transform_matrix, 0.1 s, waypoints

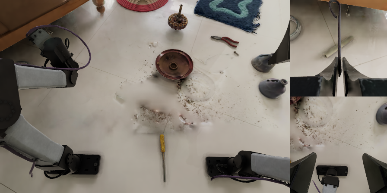R 276 -353 306, 47 1 -88, 1 -100 -1, 87. L 468 447 124, 68 73 -11, 73 -66 16, 8. Camera 42 23 580, 40 2 -91, 2 -100 -1
right matrix: 0.883 0.008 0.469 0.276 0.003 -1.000 0.010 -0.353 0.469 -0.007 -0.883 0.306; gripper: 0.087
left matrix: -0.040 0.732 0.680 0.468 0.186 -0.663 0.725 0.447 0.982 0.155 -0.110 0.124; gripper: 0.008

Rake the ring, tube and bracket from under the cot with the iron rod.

right matrix: 0.883 0.008 0.469 0.276 0.003 -1.000 0.010 -0.353 0.470 -0.008 -0.883 0.306
left matrix: 0.050 0.701 0.711 0.473 0.017 -0.713 0.701 0.458 0.999 -0.023 -0.047 0.122; gripper: 0.000
